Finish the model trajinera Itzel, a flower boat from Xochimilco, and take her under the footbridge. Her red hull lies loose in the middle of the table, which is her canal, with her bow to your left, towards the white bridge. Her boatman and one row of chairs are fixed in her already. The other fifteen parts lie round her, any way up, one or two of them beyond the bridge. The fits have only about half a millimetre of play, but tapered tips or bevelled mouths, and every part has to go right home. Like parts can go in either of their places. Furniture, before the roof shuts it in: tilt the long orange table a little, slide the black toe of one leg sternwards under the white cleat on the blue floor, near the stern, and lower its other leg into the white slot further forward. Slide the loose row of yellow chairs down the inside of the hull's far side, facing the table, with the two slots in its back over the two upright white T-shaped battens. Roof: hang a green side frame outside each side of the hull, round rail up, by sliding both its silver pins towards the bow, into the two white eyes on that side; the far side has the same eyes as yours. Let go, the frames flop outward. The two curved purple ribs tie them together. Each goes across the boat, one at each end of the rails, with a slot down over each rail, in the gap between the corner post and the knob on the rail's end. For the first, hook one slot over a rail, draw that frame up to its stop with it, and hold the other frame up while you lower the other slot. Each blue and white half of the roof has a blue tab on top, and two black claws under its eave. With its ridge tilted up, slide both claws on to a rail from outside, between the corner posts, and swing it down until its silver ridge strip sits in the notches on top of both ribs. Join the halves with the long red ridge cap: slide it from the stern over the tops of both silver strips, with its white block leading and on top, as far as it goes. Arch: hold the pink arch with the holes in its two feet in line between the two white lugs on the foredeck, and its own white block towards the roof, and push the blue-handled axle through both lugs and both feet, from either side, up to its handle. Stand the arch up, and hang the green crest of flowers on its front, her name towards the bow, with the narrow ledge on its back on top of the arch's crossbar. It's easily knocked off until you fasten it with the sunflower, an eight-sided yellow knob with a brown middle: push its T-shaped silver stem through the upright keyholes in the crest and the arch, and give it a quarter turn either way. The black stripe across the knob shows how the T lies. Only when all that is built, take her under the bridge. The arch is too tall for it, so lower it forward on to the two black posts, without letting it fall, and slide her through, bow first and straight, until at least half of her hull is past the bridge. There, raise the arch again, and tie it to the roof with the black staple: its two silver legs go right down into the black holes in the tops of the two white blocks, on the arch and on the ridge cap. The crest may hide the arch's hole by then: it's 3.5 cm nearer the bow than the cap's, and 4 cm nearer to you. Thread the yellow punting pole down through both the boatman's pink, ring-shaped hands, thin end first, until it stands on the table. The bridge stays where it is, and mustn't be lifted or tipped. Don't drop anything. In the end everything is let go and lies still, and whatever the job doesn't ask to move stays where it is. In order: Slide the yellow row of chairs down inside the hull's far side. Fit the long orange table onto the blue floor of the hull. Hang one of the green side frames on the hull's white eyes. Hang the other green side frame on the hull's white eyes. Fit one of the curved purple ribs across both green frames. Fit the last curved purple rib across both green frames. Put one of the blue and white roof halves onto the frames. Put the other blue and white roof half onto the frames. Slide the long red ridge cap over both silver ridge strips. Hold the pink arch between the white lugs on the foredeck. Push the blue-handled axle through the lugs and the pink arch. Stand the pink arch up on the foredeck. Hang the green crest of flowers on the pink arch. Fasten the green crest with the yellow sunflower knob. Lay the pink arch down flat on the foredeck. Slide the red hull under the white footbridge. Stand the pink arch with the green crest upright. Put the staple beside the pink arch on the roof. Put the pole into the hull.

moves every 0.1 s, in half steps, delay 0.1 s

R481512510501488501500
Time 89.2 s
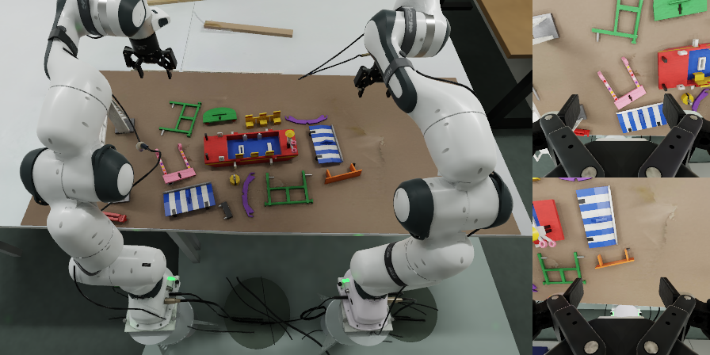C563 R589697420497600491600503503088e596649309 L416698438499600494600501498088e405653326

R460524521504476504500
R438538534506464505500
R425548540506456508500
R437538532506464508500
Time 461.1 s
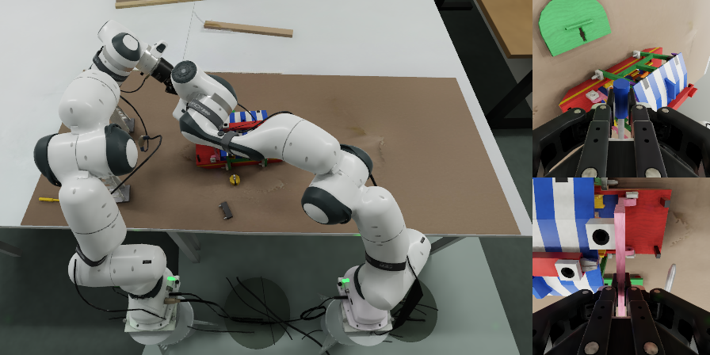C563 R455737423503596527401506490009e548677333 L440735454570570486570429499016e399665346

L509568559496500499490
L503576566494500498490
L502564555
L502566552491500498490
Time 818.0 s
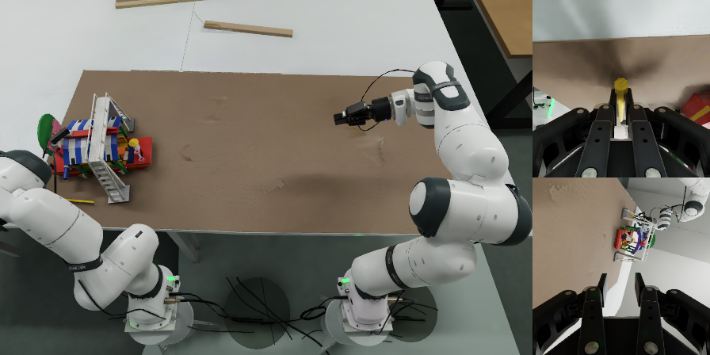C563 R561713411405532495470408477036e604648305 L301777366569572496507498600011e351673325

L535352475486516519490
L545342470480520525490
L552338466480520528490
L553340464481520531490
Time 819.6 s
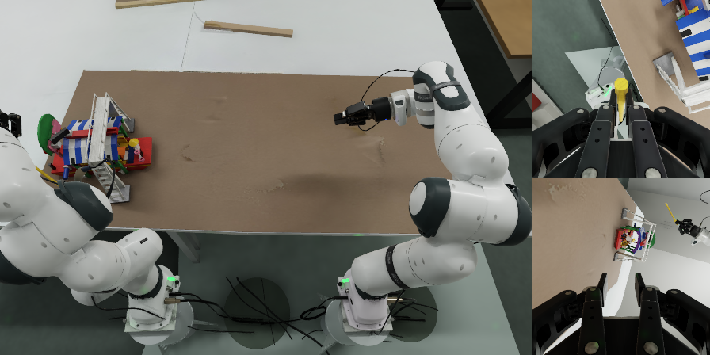C563 R561713411405532495470408477036e604648305 L335692363505597476542520588011e405647292

L545474516503506527490
L545484524504504525490
L549490532506504524490
L561490540507506525490e522508460
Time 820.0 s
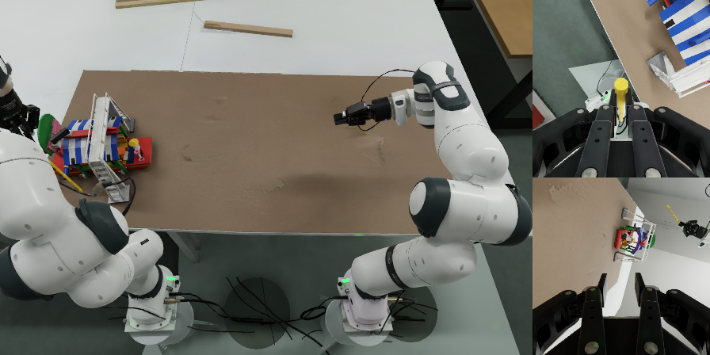C563 R561713411405532495470408477036e604648305 L346687367493598480546521586011e413648284

L549490532507504522490e514508467
L549492535508504521490
L551494539510504522490
L557498548511506523490
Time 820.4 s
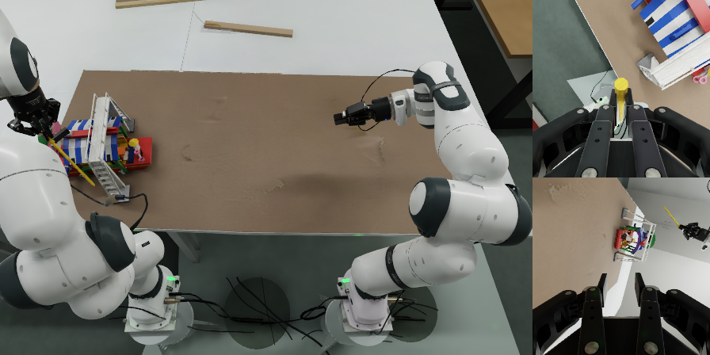C563 R561713411405532495470408477036e604648305 L356686373484598485549521585011e416649279

L548498540510504522490
L549500544511504521490
L547500550514504520490
L553500558515506522490
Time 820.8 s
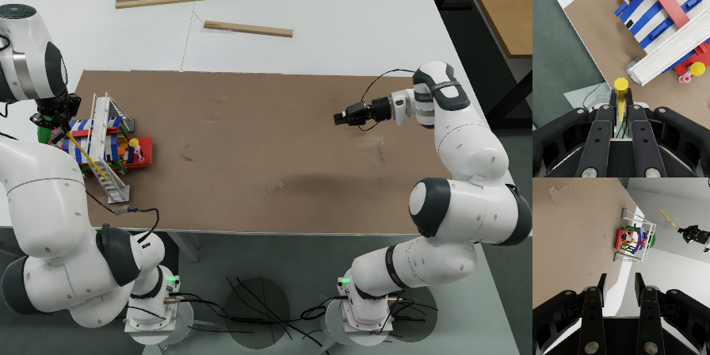C563 R561713411405532495470408477036e604648305 L366686379476597492552520583011e419651276

L543500548513504519490
L540502554515504519490
L537504564518504519490
L539508574520506520490
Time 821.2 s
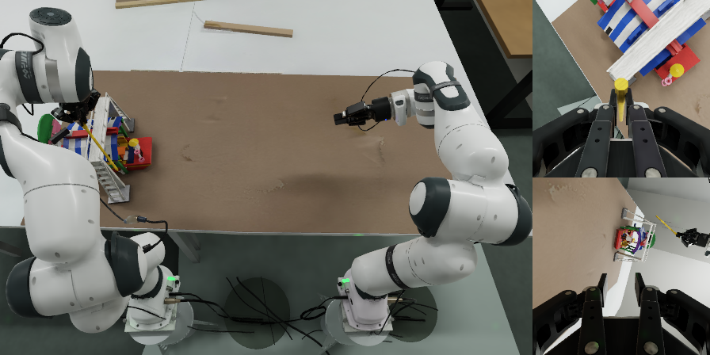C563 R561713411405532495470408477036e604648305 L374688387468595501555518581011e421652274

L531506559515504519490
L518512567517506517490
L507518576518506516490
L503524588521508516490
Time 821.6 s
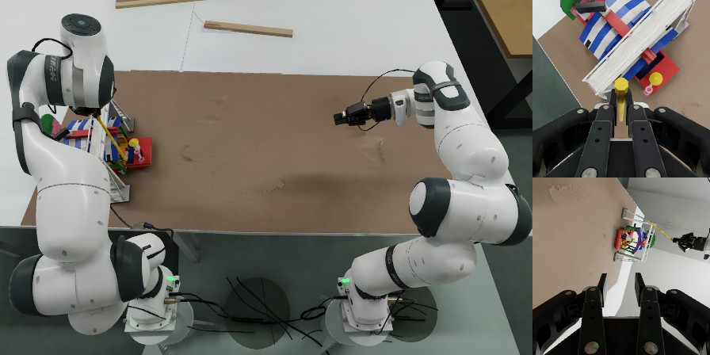C563 R561713411405532495470408477036e604648305 L380690397462592511559515579011e422652273

L500520569515504513490
L498526565513504512490
L498528562512502511490
L497528561513502509490
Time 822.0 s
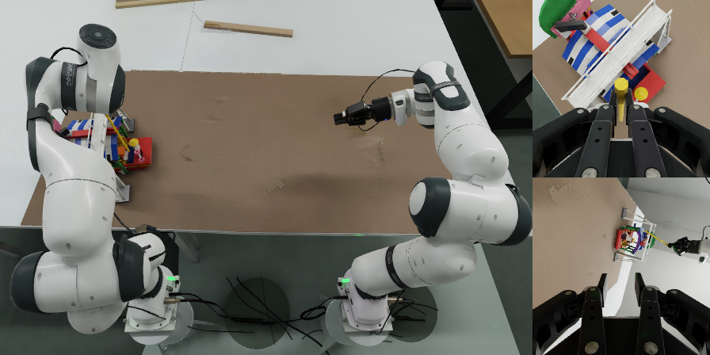C563 R561713411405532495470408477036e604648305 L381695406458589520562512577011e422652274

L497522551510500506490
L498520538506498505490
L500520530506498505490
L500518527506498505490
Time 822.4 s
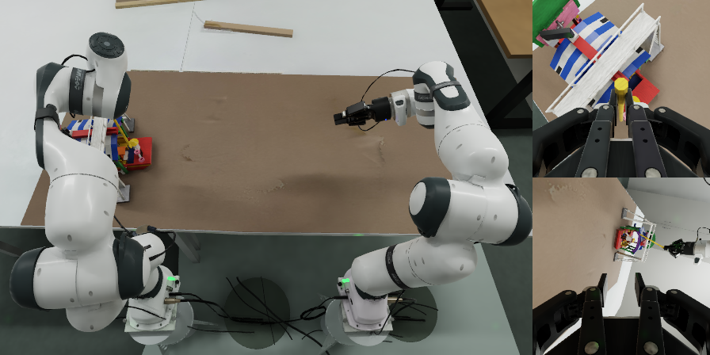C563 R561713411405532495470408477036e604648305 L381699411457587524564511576011e422651275

L500516524504498504490
L500514518504496504490
L501512517503496503490
L501512514503496503490
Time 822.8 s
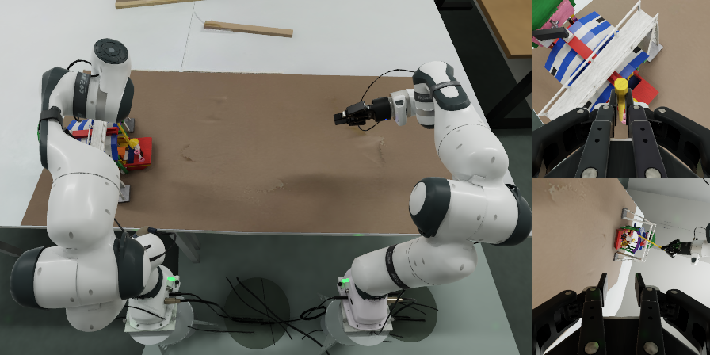C563 R561713411405532495470408477036e604648305 L381703412456586525564511576011e422651275

L502512513503496503490
L501506514504496504490
L501500514504496504490
L501494514504496504490
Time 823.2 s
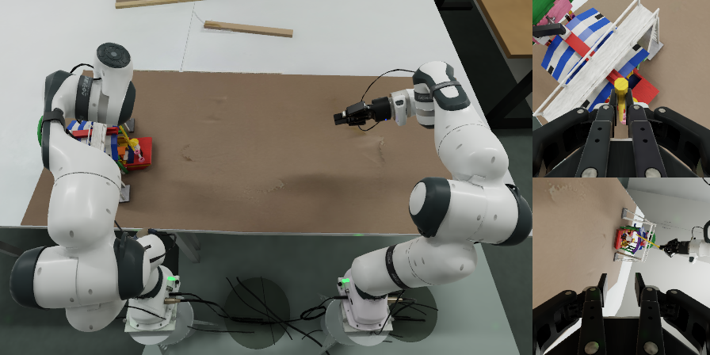C563 R561713411405532495470408477036e604648305 L381706412456586525565511576011e422651275

L499492513503496503490
L499490513503496503490
L501492511
L501492511
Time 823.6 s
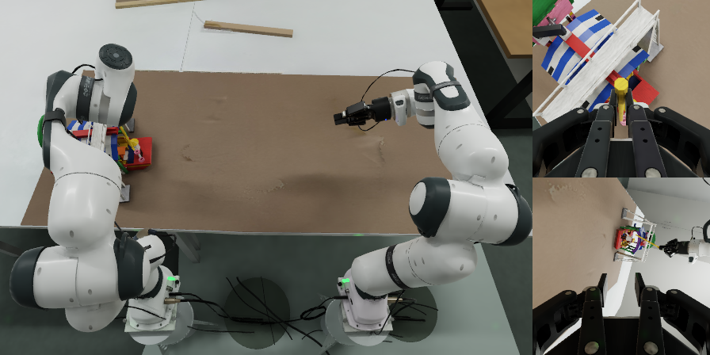C563 R561713411405532495470408477036e604648305 L381706412455586526564511576011e422651275

L501494511
L499496510
L499500507
hold
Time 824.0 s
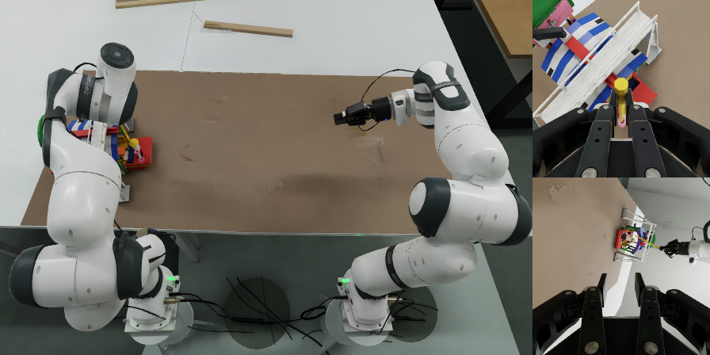C563 R561713411405532495470408477036e604648305 L381705413454585526563510577011e422651276

hold
hold
L498498496
L500498494
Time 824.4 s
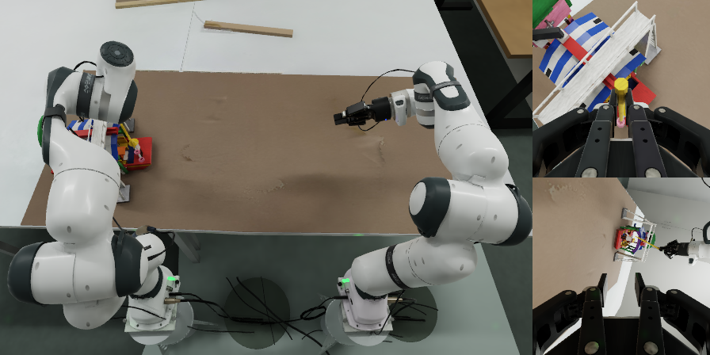C563 R561713411405532495470408477036e604648305 L381705414455585526563510577011e421651277

L500498494
L500500494
L500500494
L500500494
L498498496
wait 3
L500504497
L501510496
L501514496
L501520496
L502524494
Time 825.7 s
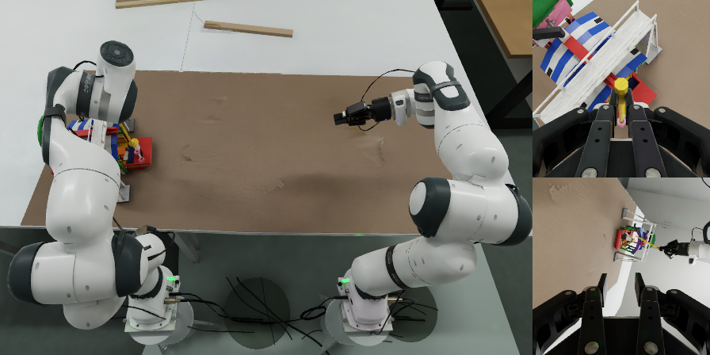C563 R561713411405532495470408477036e604648305 L381705413455586525563510577011e421651277

L502526494
L503522497
L503516500
L504512501
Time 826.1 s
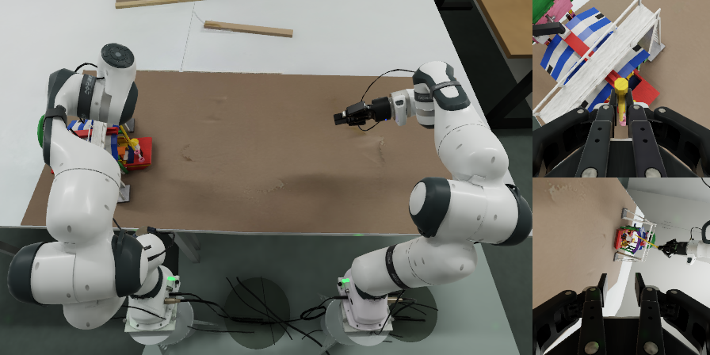C563 R561713411405532495470408477036e604648305 L381707412455586524563511577011e421651276

L503508503
L503508503
L503508503
L503508503
L503506500
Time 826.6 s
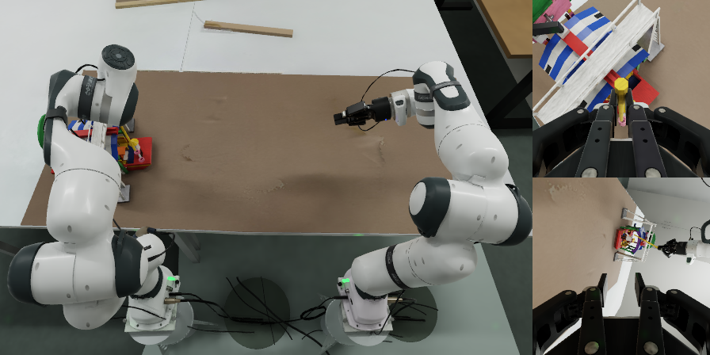C563 R561713411405532495470408477036e604648305 L381708413455586525563511577011e421651276

hold
hold
hold
hold
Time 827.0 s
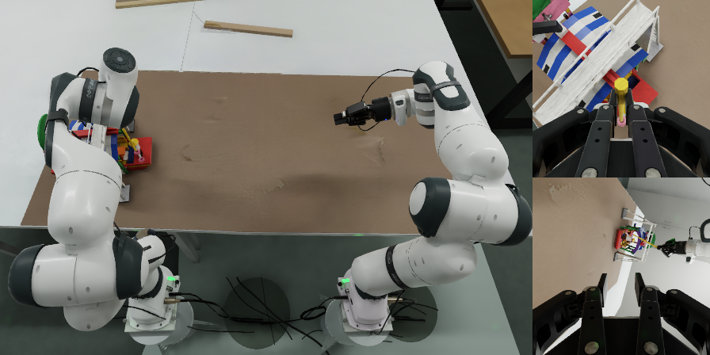C563 R561713411405532495470408477036e604648305 L381709413455585526563510577011e421651276

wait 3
L499502501
L500506500
L500508500
L501510499501500499490
L501512499
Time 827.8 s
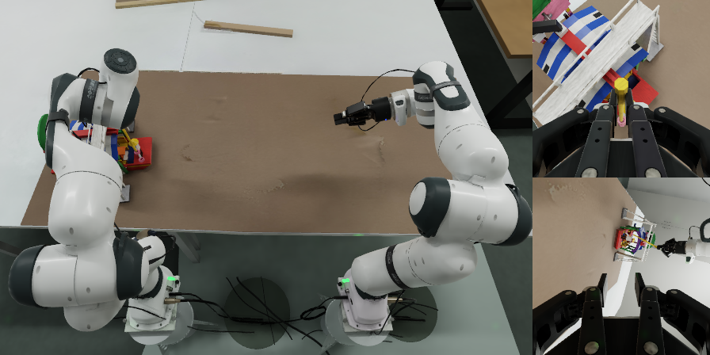C563 R561713411405532495470408477036e604648305 L382709412455585526563510577011e422651275

L500512497
L501514496
L502514494
L504516493
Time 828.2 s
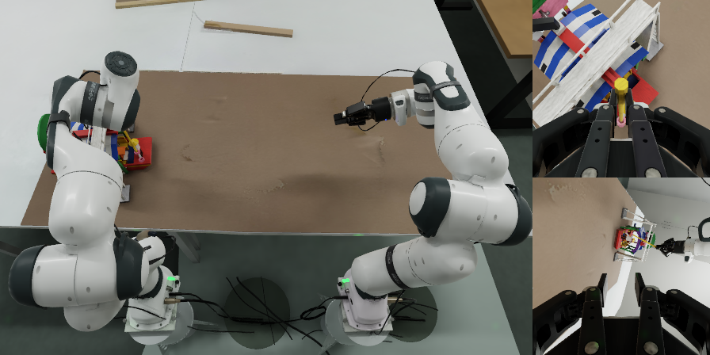C563 R561713411405532495470408477036e604648305 L381711412455585526563510577011e422651275

L504518493
L504520493
L504520493
L502512494
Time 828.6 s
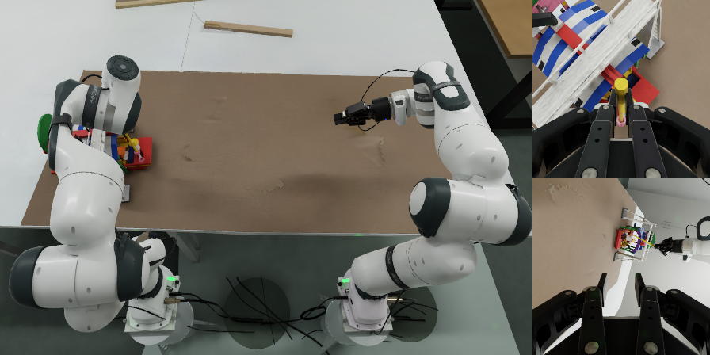C563 R561713411405532495470408477036e604648305 L382714412455586526563510577011e422651275

L504506496
L503500497
L503500497
hold
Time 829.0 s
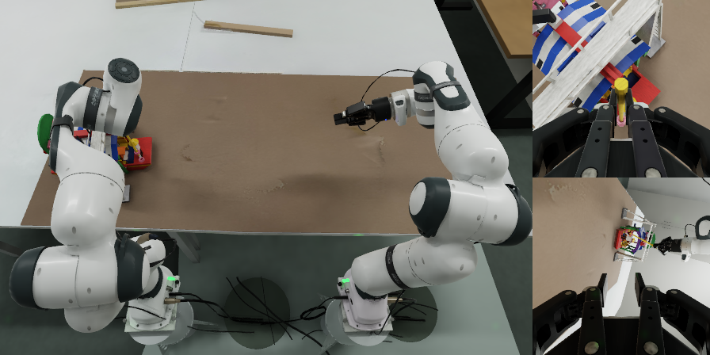C563 R561713411405532495470408477036e604648305 L382715411455586526563510577011e422652275

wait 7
L501504499
L503508497
L503514497500500500490
L503516497
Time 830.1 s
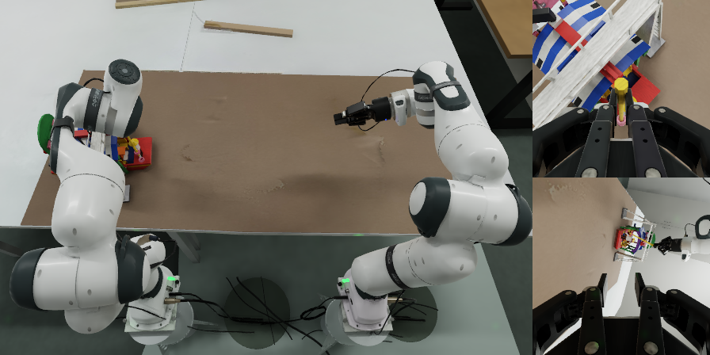C563 R561713411405532495470408477036e604648305 L382715411455585526563510577011e422652274

L501516496
L503514497
L503512497
L503512497
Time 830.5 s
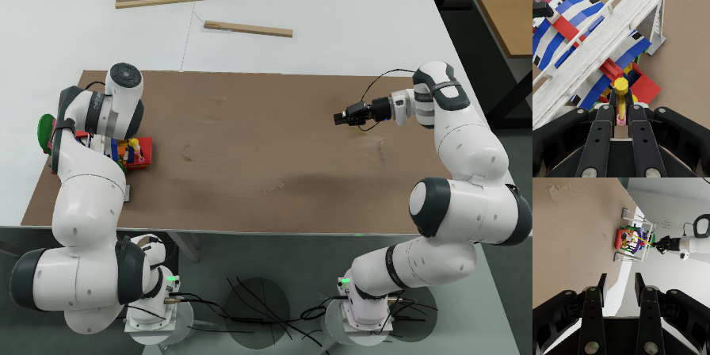C563 R561713411405532495470408477036e604648305 L383718410455586526563510577011e422652274

L503512497
L503512497
L503512497
L503514497
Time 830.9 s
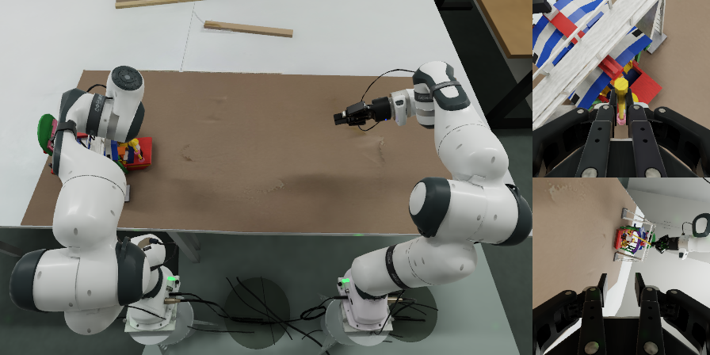C563 R561713411405532495470408477036e604648305 L383720410455586526563509577011e422652273

L503516497
L503516497
L503512497
L501506499
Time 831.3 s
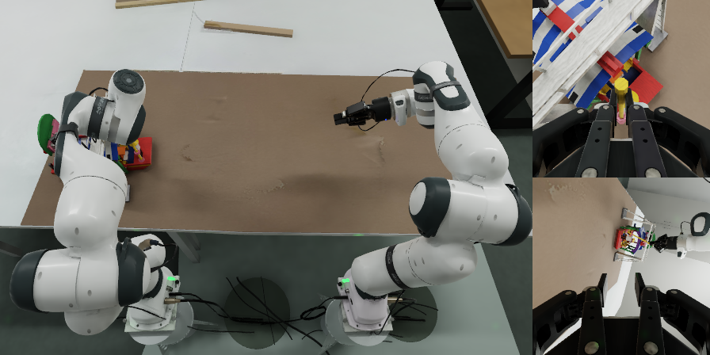C563 R561713411405532495470408477036e604648305 L383722409456586526563509577011e422652273

hold
hold
hold
L503514497
L502530494
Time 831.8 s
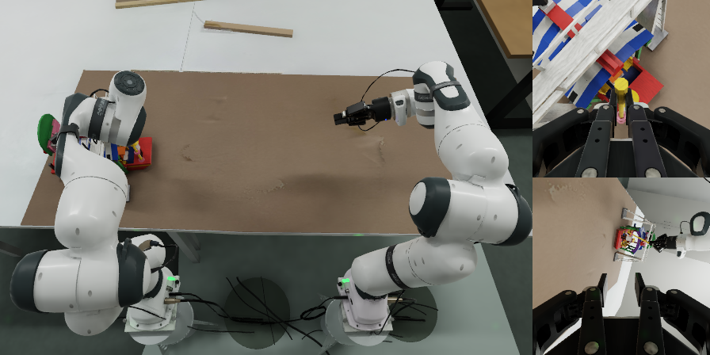C563 R561713411405532495470408477036e604648305 L383723409455586526563509577011e423652273

L505544491
L504550490
L504550490
L504546490
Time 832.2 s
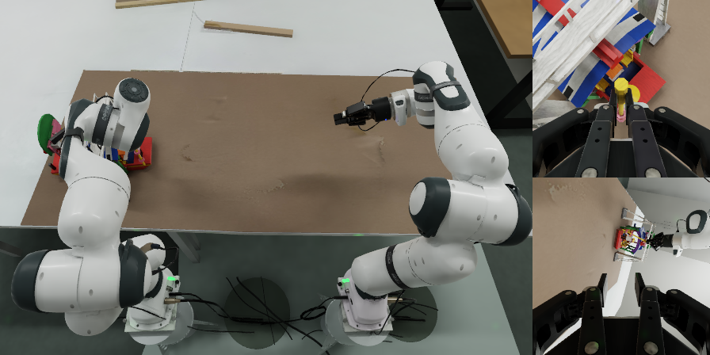C563 R561713411405532495470408477036e604648305 L384729408455586526563509577011e423652273

L501534493
L500528494
L500522494
L500520497
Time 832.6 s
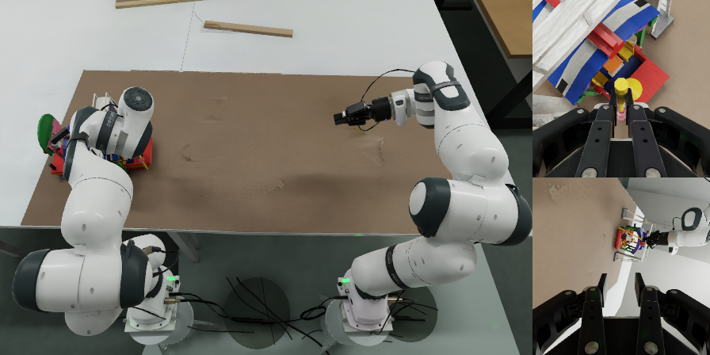C563 R561713411405532495470408477036e604648305 L385735406456586526563509577011e423652273

L500514497
L499514499
L499514499
L500518497
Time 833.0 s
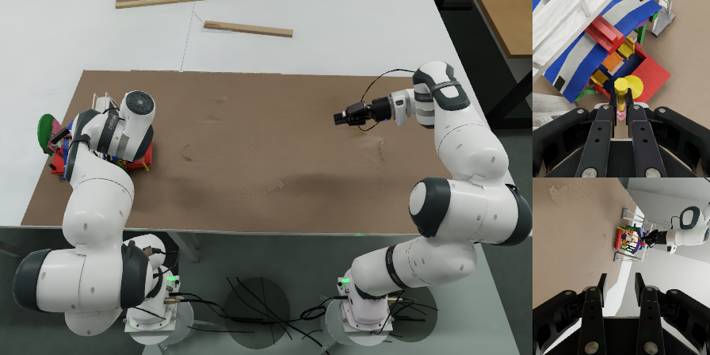C563 R561713411405532495470408477036e604648305 L385737406455585526563509577011e423652273

L501524496
L500522497
L500518497
L499512499
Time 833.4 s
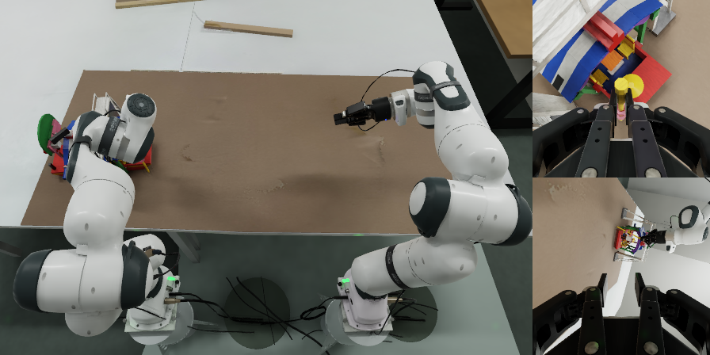C563 R561713411405532495470408477036e604648305 L386738406455585527563509577011e424653272

L499510499
L497506500
L497506500
L499504501
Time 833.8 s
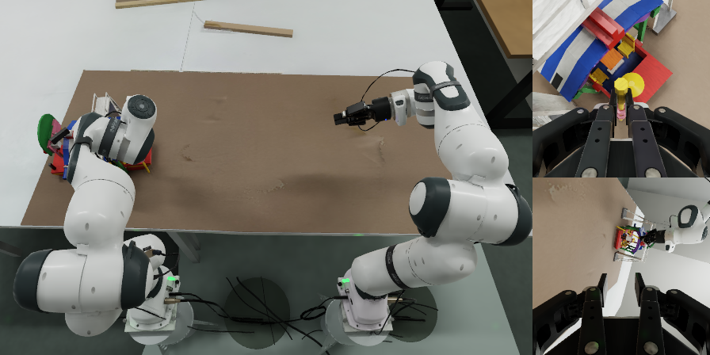C563 R561713411405532495470408477036e604648305 L386739405455585527563509577011e424653272

L499504501
L497504500
L497504500
L497504500
L497504500
L497504500
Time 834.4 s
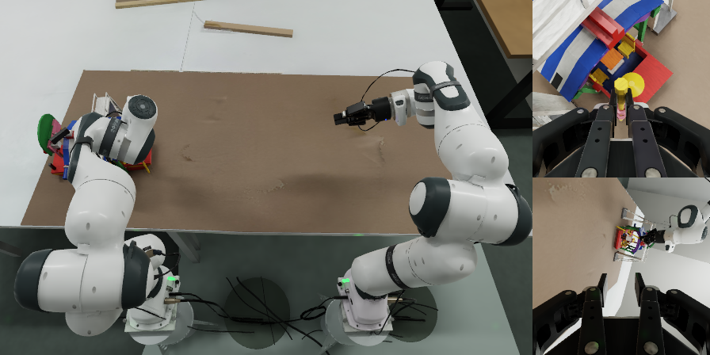C563 R561713411405532495470408477036e604648305 L386739405455585527563509577011e424653273

hold
hold
hold
L499500501499500499514
L499500501499500499513
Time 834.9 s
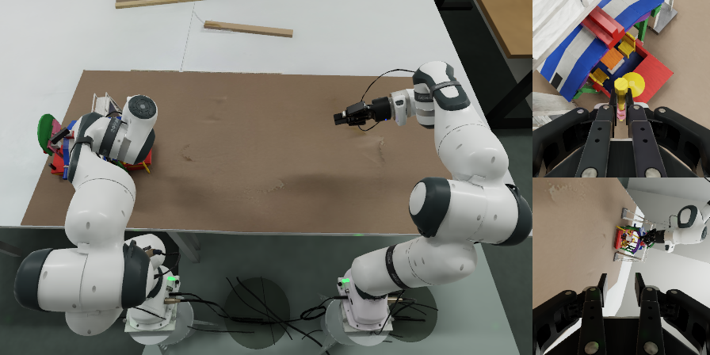C563 R561713411405532495470408477036e604648305 L386739405455585527563510577011e424652273

L499500501499500499513
L499498501499500499506
L503494503
L503488503
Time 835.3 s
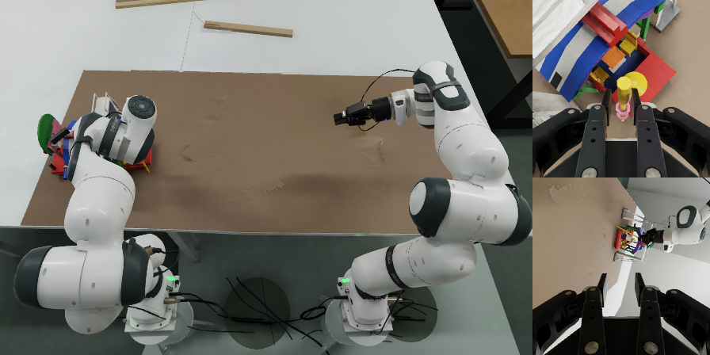C563 R561713411405532495470408477036e604648305 L385741405455586525563510577024e424652274

L504488504
L503488503
L503492500
L503496497
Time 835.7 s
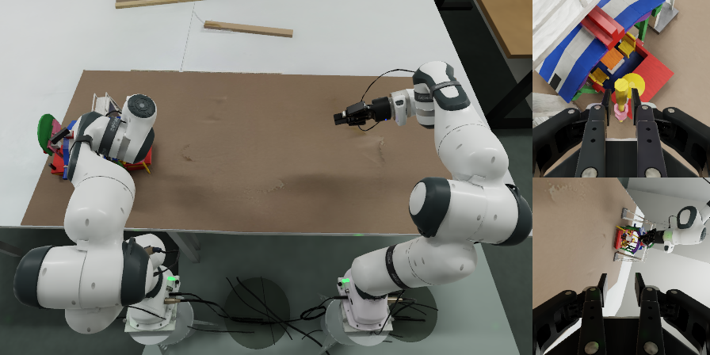C563 R561713411405532495470408477036e604648305 L385740406455586526563510577024e424652274

L501498496
L509484492
L518468486
L525454484
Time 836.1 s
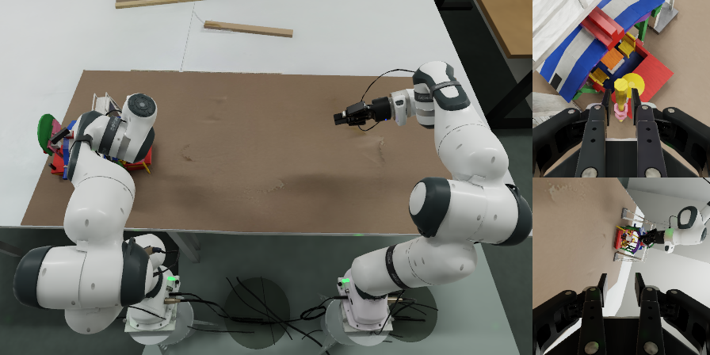C563 R561713411405532495470408477036e604648305 L386739406455586525563510577024e423652273

L529446480
L536434481500502494500
L540424479497502492500
L550398486492500482500
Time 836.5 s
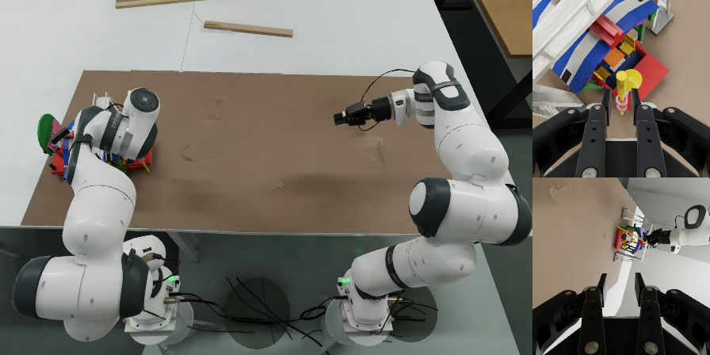C563 R561713411405532495470408477036e604648305 L389730403454585525563511577024e423654269

L556378491487500472500
L561366501484500467500
L561364506482502463500
L556388512484502467500
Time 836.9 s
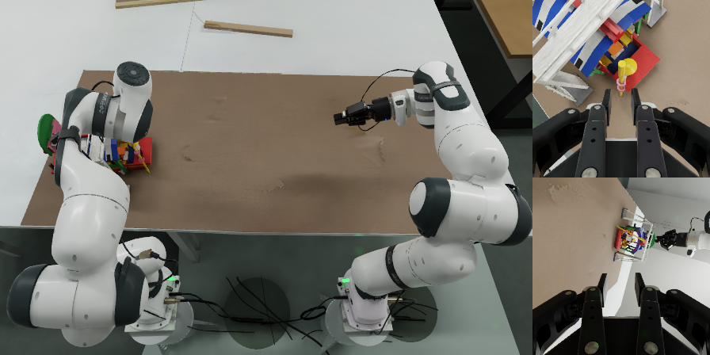C563 R561713411405532495470408477036e604648305 L396712400462590520562509578024e422654267

L551410518484502470500
L537450522487502478500
L528480522490504484500
L520500520495504488500
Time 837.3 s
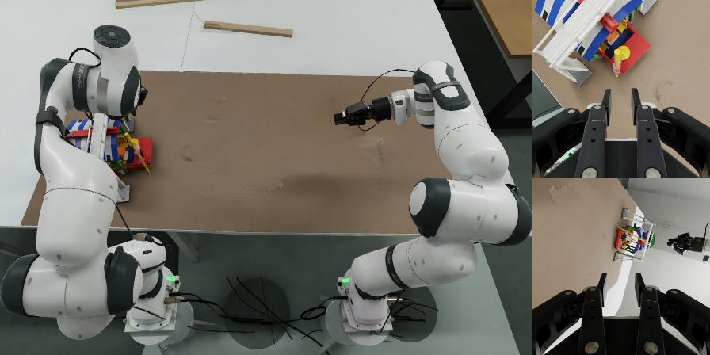C563 R561713411405532495470408477036e604648305 L401697400472595515563506578024e419652271

L516508515495504490500
L515508510497502492500
L516506509498502493500
L512504508500502494500
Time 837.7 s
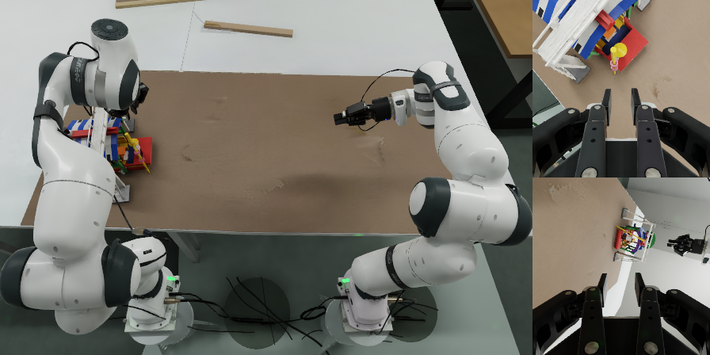C563 R561713411405532495470408477036e604648305 L402697401475596513563506577024e418651274

L507502507
L503500503
hold
hold
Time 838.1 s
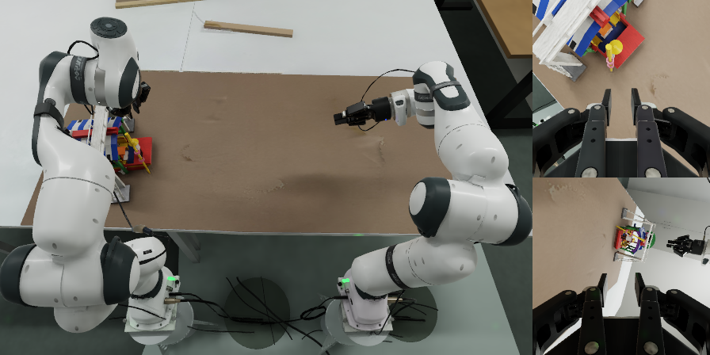C563 R561713411405532495470408477036e604648305 L403697402477596513564505577024e418651275

hold
L474506499500492497500
L448512499500484494500
L423520499499476492500
L408526499499470492500
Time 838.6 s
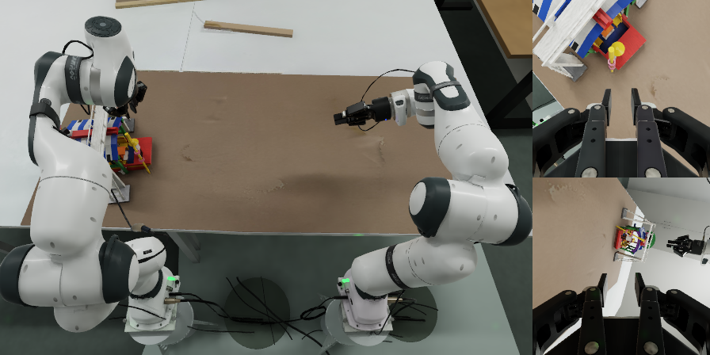C563 R561713411405532495470408477036e604648305 L399697402478597512562504579024e417650275

L403530497499466492500
L432524498500472494500
L433524500501472493494
L431524500502470494494
